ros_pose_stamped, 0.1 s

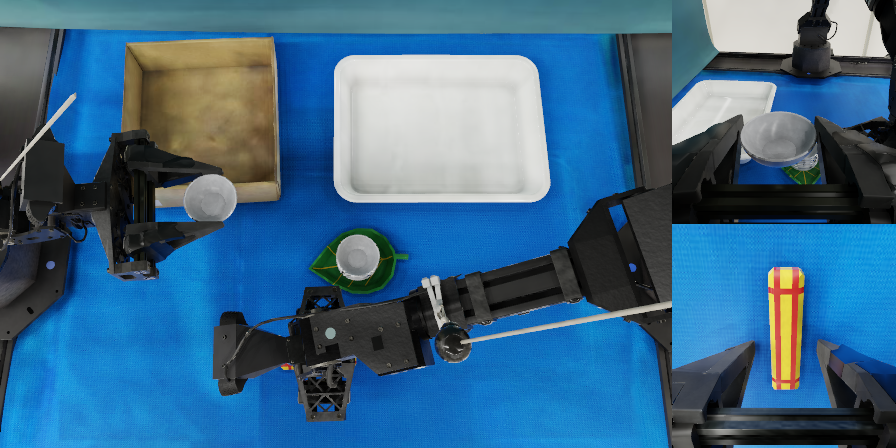R -118 17 16, -1 0 -100, 100 5 -1, 46. L 32 138 210, 11 -99 0, -99 -11 0, 53. Camera -167 5 798, 28 0 -96, 2 -100 0
right_pose: {position: {x: -0.1178, y: 0.0166, z: 0.0163}, orientation: {x: -0.690, y: -0.724, z: 0.004, w: 0.001}}
right_gripper: {position: 0.0463}
left_pose: {position: {x: 0.0319, y: 0.1379, z: 0.2104}, orientation: {x: 0.524, y: -0.473, z: 0.528, w: 0.472}}
left_gripper: {position: 0.0531}

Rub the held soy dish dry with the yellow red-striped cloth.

right_pose: {position: {x: -0.1177, y: 0.0161, z: 0.0166}, orientation: {x: -0.689, y: -0.725, z: 0.003, w: 0.003}}
right_gripper: {position: 0.0008}
left_pose: {position: {x: 0.0320, y: 0.1378, z: 0.2105}, orientation: {x: 0.524, y: -0.472, z: 0.528, w: 0.472}}
left_gripper: {position: 0.0126}
